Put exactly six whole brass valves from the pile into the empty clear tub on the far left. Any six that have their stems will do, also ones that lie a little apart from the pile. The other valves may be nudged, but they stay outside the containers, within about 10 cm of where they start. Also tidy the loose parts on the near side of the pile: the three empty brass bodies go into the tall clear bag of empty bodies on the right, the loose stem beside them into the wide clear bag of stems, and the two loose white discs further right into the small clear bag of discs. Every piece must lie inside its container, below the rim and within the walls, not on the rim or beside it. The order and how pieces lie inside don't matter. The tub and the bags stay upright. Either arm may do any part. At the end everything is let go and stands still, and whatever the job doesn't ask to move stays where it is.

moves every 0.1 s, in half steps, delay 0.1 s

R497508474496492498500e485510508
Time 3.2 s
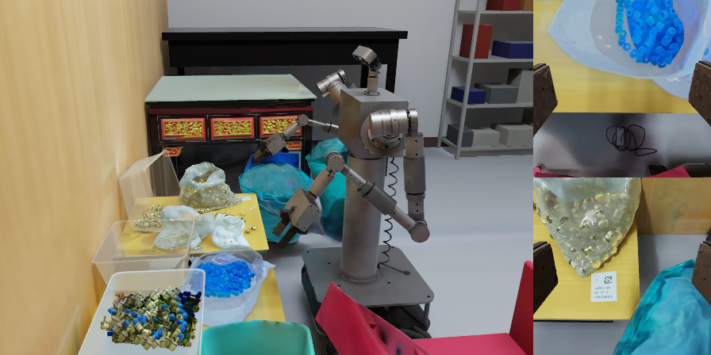C520 R483678806422562489488502599078e628656823 L508675586443581491486501599078e622671595

R495534411491472487500e449530527 L496492500
R501548341488448479500e403552546 L496492500
R514544310491432475500e367560554 L498496498
R529534326497428475500e352552547 L498496500
R534522371502438480500e367536536 L498496500
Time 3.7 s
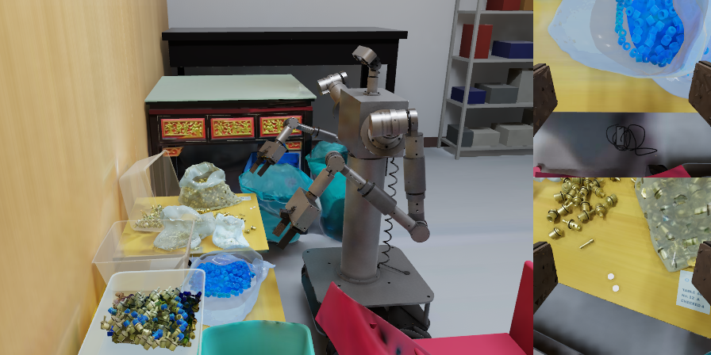C520 R486687771445571456450514585078e609665830 L508675586443581491486501599078e622671595

R525516432505462488500e413516523
R506506479502486496500e467506509
R500506500
R500506504
R502506504
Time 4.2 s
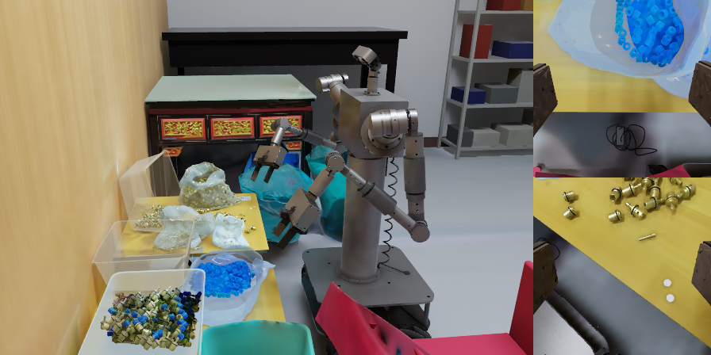C520 R490688756462575445431517571078e592670834 L508675586443581491486501599078e622671595

R501506506
R500504504
hold
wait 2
R500514500504498496500e490502497
R496548502515496488500e459510488
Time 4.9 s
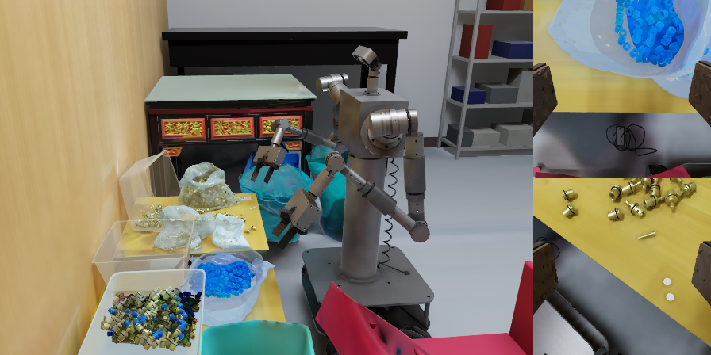C520 R490690757463576446431517571078e590670834 L508675586443581491486501599078e622671595

R489582507529492477500e422518478
R487596511539490470500e393518466
R486590521548492469500e380512457
R481566528551492471500e377502451
R478540534549496475500e386494452
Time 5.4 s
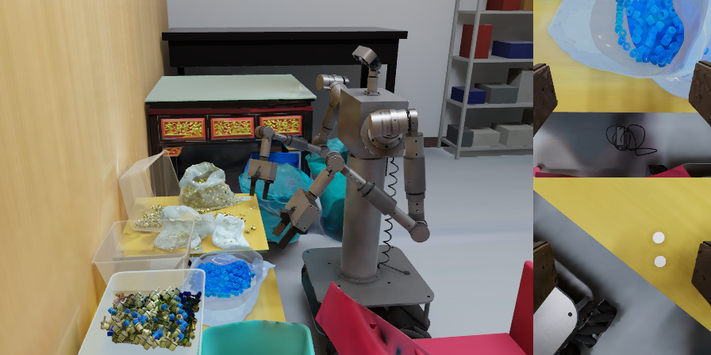C520 R488712762488596474430510571078e569673827 L508675586443581491486501599078e622671595

R481516530542498482500e408490458
R488504519525500489500e444492474
R493498505509500495500e477496489
hold
hold
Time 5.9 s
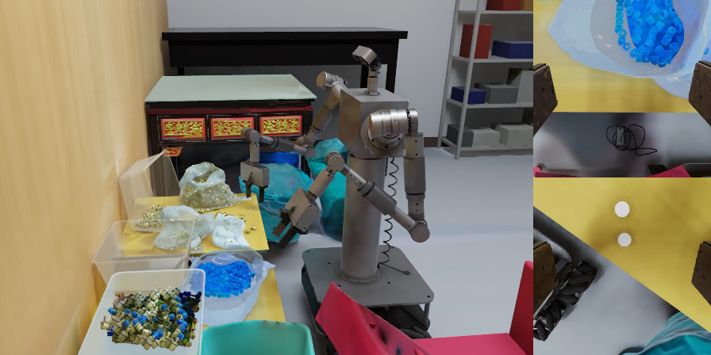C520 R485715767500600499430500571078e551672819 L508675586443581491486501599078e622671595

hold
hold
R500512500500500500460
R500524500500500500460
R500524500500500500470
R500522500500500500486
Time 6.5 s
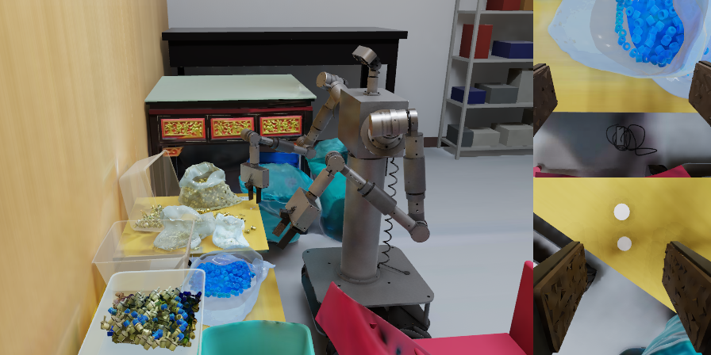C520 R484718767500600499430500571039e552672819 L508675586443581491486501599078e622671595

R498520500500500500494
R500518500
R500512498
R500512500
R500514500
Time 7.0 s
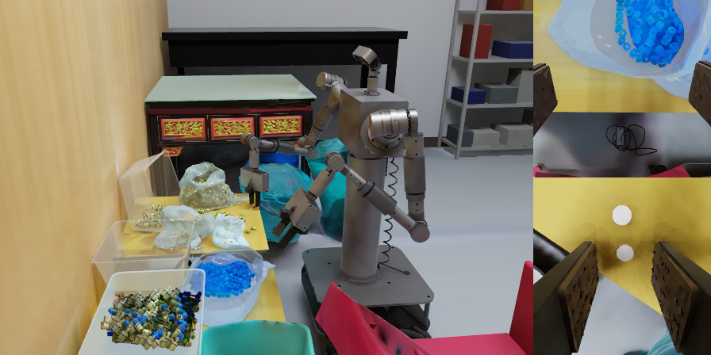C520 R484722766500600499430500571030e553672819 L508675586443581491486501599078e622671595

R500512500
R500508500
R500506500
R500504500
R500504500
